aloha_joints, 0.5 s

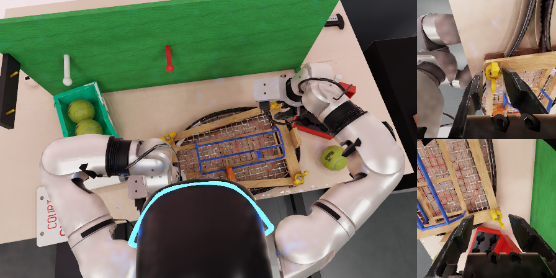R joints -78 -72 70 9 18 28 68, 326 -209 92, 15 18 -97, 98 -11 14, 61. L joints -93 46 -81 -34 57 -80 -37, 149 69 61, 1 0 -100, 100 -2 1, 31. Camera 59 -4 692, 31 -4 -95, -11 -99 0
[-1.622, 0.796, -1.412, -0.599, 0.988, -1.402, -0.653, 0.38, -1.369, -1.265, 1.224, 0.160, 0.317, 0.491, 1.193, 0.74]

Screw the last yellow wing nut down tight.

[-1.673, 0.806, -1.442, -0.635, 1.103, -1.375, -0.496, 0.88, -1.449, -1.132, 1.303, 0.483, 0.125, -0.034, 1.372, 0.76]
